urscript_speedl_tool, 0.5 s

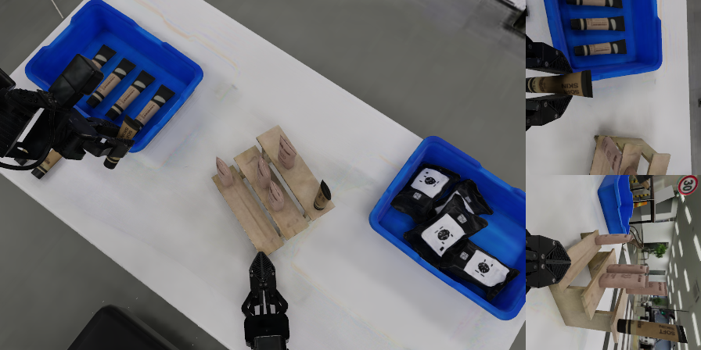R 2 970 130, -7 19 98, 100 0 7, 0. L -259 878 341, 39 89 24, 68 -10 -73, 28. Camera 1027, 0 96 30, 100 0 0

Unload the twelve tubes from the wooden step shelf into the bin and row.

speedl(in_tool([0.002, 0.000, 0.000, 0.00, 0.00, 0.00]), a=5) # right
rq_move(255) # right
speedl(in_tool([-0.212, -0.141, 0.061, 0.22, -0.66, -0.26]), a=5) # left
rq_move(201) # left
